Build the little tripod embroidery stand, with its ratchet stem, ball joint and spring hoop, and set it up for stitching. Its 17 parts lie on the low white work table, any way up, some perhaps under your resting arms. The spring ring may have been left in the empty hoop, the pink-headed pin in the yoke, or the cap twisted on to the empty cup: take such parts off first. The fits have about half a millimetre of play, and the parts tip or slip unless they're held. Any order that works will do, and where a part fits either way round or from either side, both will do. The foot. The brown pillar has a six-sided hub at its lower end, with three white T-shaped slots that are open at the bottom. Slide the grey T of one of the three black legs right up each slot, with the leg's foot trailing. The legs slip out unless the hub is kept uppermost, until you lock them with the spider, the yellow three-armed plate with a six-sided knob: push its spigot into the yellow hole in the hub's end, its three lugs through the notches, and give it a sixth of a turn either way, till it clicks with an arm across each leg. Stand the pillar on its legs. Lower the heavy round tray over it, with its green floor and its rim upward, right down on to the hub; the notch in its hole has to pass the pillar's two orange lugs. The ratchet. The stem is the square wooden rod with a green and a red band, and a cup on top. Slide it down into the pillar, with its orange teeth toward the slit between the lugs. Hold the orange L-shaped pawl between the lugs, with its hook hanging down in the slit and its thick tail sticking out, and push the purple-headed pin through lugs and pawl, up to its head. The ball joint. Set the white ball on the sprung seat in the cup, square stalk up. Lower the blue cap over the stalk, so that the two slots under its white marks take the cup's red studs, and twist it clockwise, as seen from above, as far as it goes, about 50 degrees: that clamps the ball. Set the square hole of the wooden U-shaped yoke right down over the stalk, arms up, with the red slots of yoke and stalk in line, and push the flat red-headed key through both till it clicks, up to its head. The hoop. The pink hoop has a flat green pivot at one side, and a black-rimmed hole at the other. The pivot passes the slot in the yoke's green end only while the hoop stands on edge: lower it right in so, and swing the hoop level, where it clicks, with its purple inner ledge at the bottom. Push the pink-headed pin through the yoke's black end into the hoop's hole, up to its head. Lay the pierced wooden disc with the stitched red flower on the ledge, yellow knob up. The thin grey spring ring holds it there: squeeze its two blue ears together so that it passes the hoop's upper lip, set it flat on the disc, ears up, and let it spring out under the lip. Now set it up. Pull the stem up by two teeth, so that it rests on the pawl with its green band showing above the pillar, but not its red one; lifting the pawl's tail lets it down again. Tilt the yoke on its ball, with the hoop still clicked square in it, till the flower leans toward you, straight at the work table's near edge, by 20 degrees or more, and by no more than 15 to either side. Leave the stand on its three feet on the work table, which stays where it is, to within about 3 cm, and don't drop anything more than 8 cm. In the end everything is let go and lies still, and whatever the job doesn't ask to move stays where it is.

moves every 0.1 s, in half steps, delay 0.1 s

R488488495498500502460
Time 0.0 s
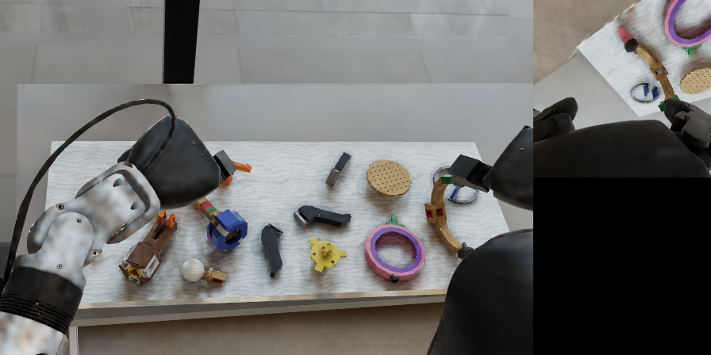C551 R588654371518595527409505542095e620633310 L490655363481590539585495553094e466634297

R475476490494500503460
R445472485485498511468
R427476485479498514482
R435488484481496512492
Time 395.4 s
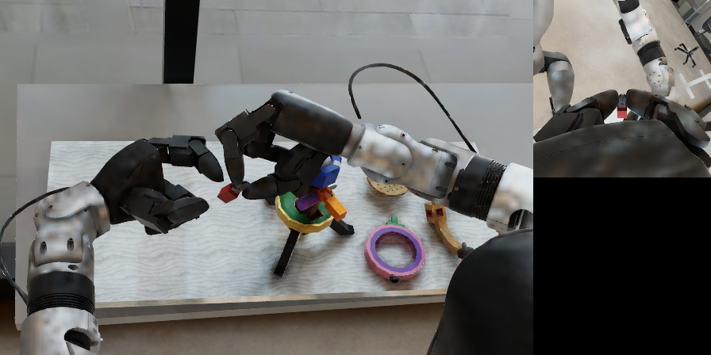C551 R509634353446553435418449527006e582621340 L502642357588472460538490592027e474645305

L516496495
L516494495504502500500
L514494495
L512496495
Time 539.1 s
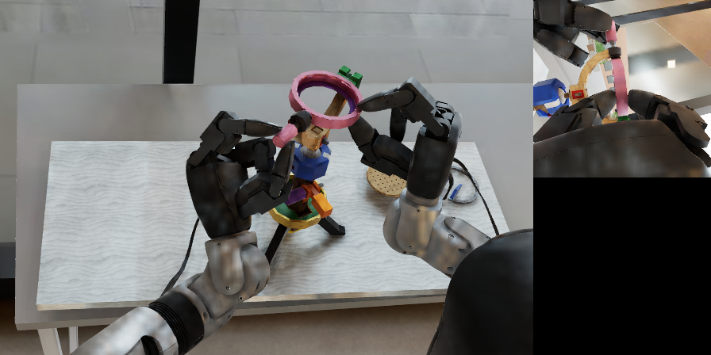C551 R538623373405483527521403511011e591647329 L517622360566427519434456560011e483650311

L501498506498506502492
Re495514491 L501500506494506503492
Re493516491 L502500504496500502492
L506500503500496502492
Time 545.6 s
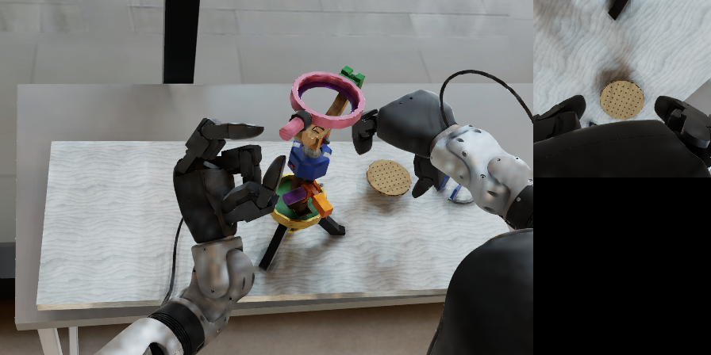C551 R559669392498600495428502570077e595630335 L514628361567428519434456561027e485653310

R517508516502508498500 L500496498
R517502514504508498500
R517498514504510498500
R515494513504510498500
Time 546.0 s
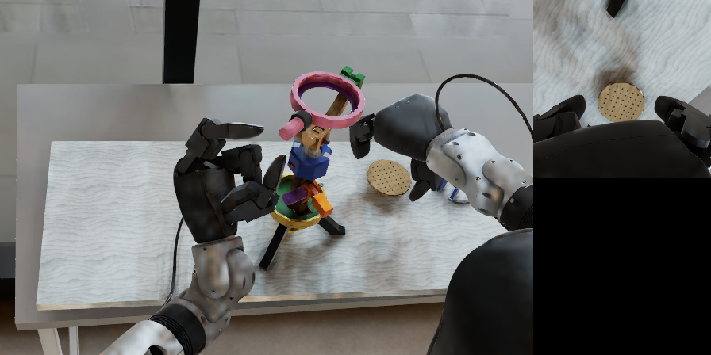C551 R560671392499600494428503570077e594631336 L514627361566428519434455561027e485653309

R517492514504510500500
R517492514504508500500
R515492513504508500500
R513492511504508500500
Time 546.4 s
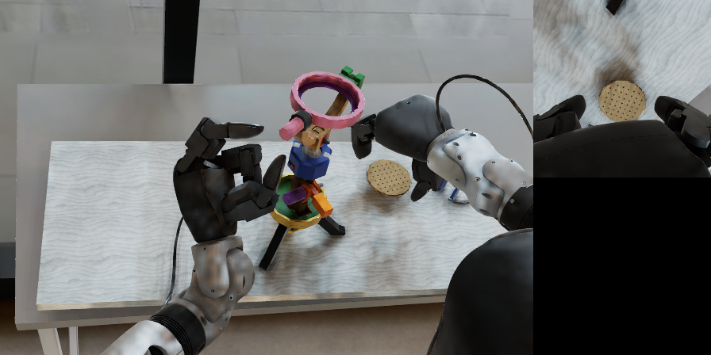C551 R561671393499600495430503571077e595631336 L514627361567428519434455561027e485653309

R507492507504504500500
R502496504
hold
hold
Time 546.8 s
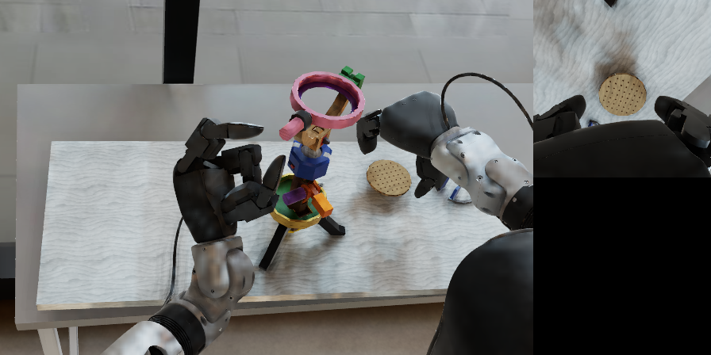C551 R562670394499600496431502573077e595631336 L514627361567428519434455561027e485653309

hold
hold
R498512500504500498500
R498524500508502499500
R500530498506502499500
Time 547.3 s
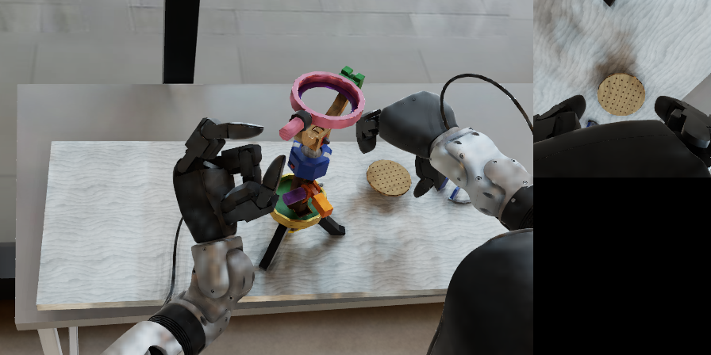C551 R561671394499600499431500573077e594631336 L514627361567428519434455561027e485653309

R502528498
R502520500
R504518498
R504516496
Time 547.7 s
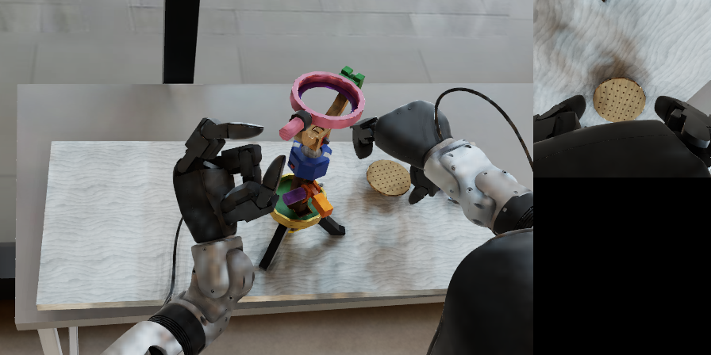C551 R561674394499600501432499573077e593633335 L514627361567428519434455561027e485653309

R504516496
R502512496
R502510496
R502508496498500498460
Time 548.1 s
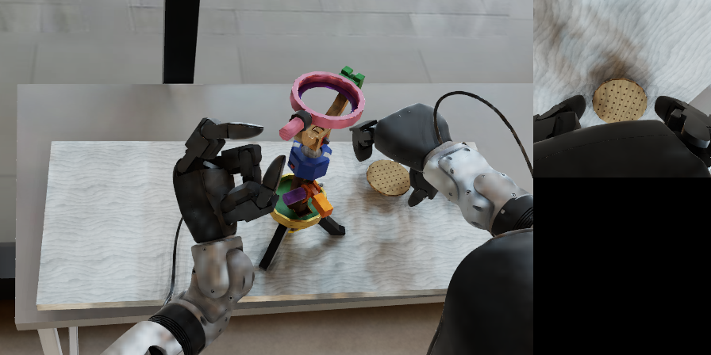C551 R561675394499600501432499573077e593634335 L514627361567428519434455561027e485653309

R502508496498500498460
R502508496498500498460
R502506498500500500460
R502506498498500500460
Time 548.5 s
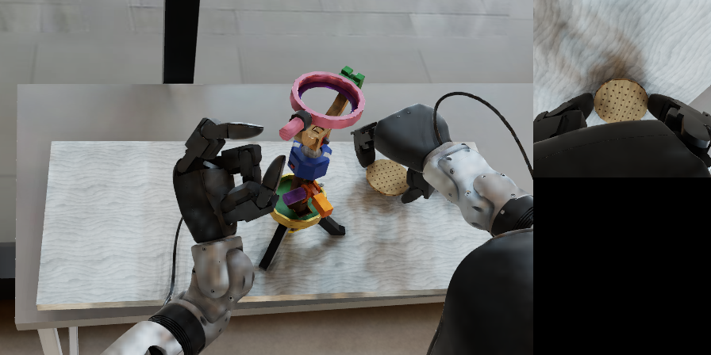C551 R561675394499600501432498573059e593634335 L514627361567428519434455561027e485653309

R502506498498500498460
R502496496
R500484496
R500466496
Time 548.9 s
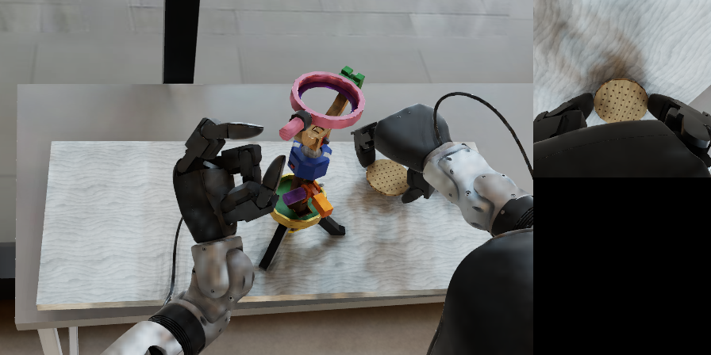C551 R562675393500600500432500573059e594633335 L514627361567428519434455561027e485653309

R498446502
R493452505
R491470505503500506490
R493484505504500504490
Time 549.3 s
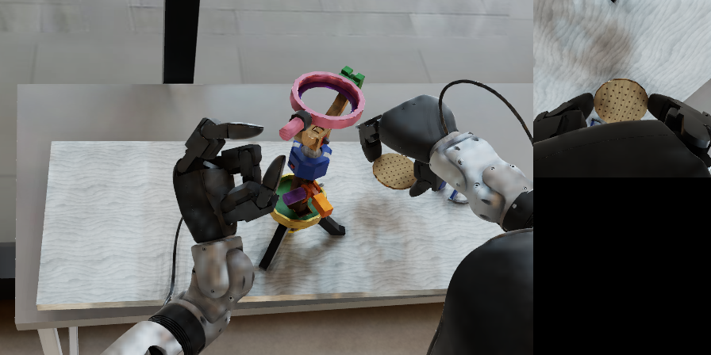C551 R562671393502600499431502573059e596631335 L514627361567428519434455561027e485653309

R495484506504500504490
R497486506
R495486506
R497488506
R498490504
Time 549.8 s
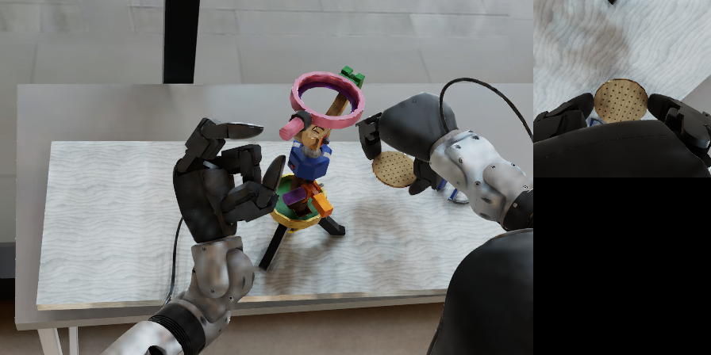C551 R562669393501600500431501573059e596631335 L514627361567428519434455561027e485653309

R498494502
hold
hold
hold
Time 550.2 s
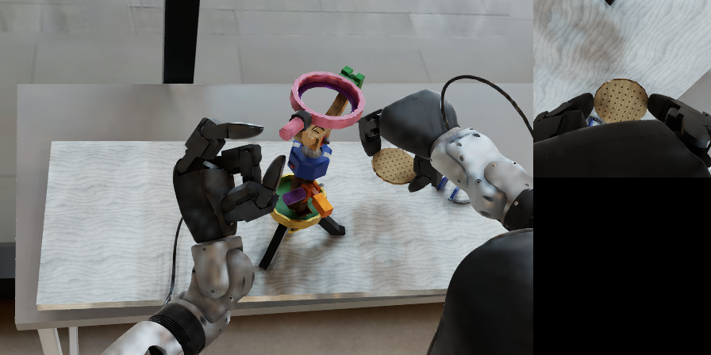C551 R562669394500600501431500573059e597630335 L514627361567428519434455561027e485653309

hold
R505484490500496504490
R512470479499490508490
R510458457498480520490
R502458438495472528490
R486462430497468534490
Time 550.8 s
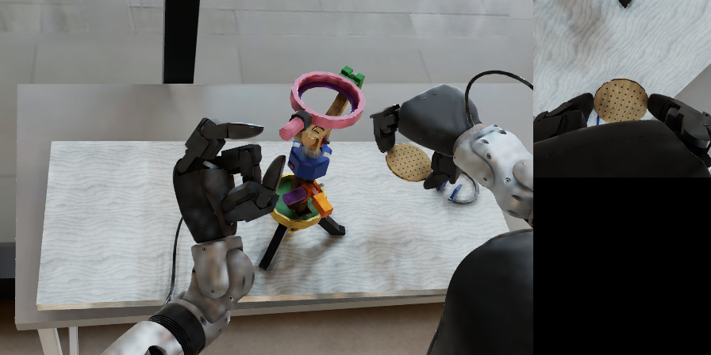C551 R566662388492600500427494568059e604628331 L514627361567428519434455561027e485653309

R474462431499468538490
R468466433498470540490 L503510492499506506500
R468466435500472540490 L505522484499512510500
R465466439500474542490 L512530477497518516500
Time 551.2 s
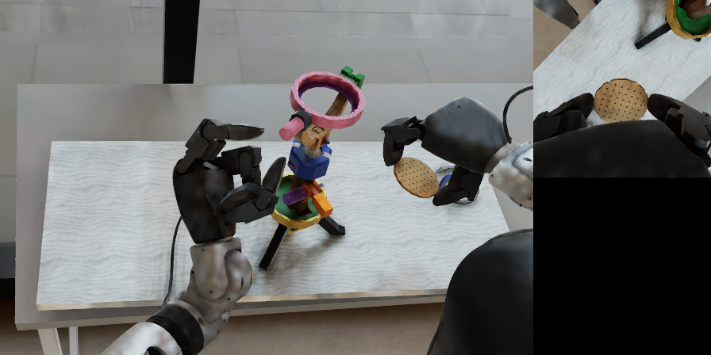C551 R563656377471596497420477555059e612627325 L515629360570431516438452562027e484653308

R465464441502476542490 L516530473494520518500
R465462443502478542490 L521528472492522519500
R467462443502478542490 L523528470492524519500
R467462447502480544490 L521530470488522521500
